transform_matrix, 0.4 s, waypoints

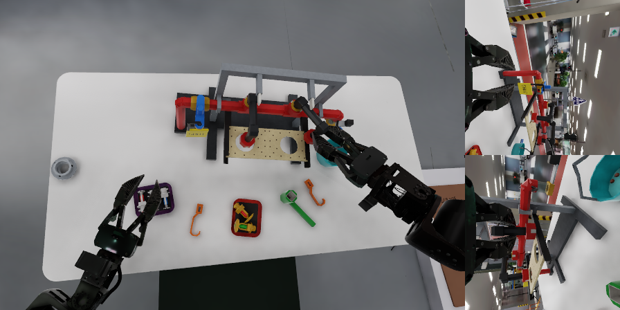R 520 -148 216, 75 52 -41, -57 82 -1, 18. L 420 268 180, 90 -43 -11, -44 -90 -1, 30. Camera 306 191 850, 24 -17 -95, -7 -98 16
right matrix: -0.332 -0.567 0.754 0.520 -0.236 0.824 0.515 -0.148 -0.913 -0.007 -0.407 0.216; gripper: 0.018
left matrix: 0.094 -0.435 0.895 0.420 -0.055 -0.900 -0.432 0.268 0.994 -0.009 -0.108 0.180; gripper: 0.030

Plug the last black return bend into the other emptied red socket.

right matrix: -0.360 -0.458 0.813 0.513 -0.192 0.889 0.415 -0.138 -0.913 -0.007 -0.408 0.217; gripper: 0.000
left matrix: 0.094 -0.435 0.896 0.420 -0.053 -0.901 -0.431 0.268 0.994 -0.007 -0.108 0.180; gripper: 0.031
